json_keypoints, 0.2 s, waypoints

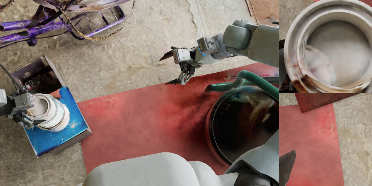R 400 -152 316, 0 72 -70, 100 0 0, 87. L 352 270 340, 5 -52 -86, -100 -9 0, 88. Camera 90 -6 1448, 22 -4 -97, -20 -98 0
{"right": {"points": [400.2, -238.5, 399.6, 347.0, -152.4, 315.9, 453.8, -152.5, 316.1]}, "left": {"points": [346.7, 332.0, 442.4, 298.6, 265.5, 339.6, 405.8, 274.7, 339.8]}}

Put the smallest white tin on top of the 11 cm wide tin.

{"right": {"points": [399.9, -238.3, 399.6, 347.2, -152.1, 315.9, 453.4, -152.4, 316.1]}, "left": {"points": [346.6, 333.2, 439.4, 291.6, 266.4, 336.4, 412.6, 276.8, 336.7]}}
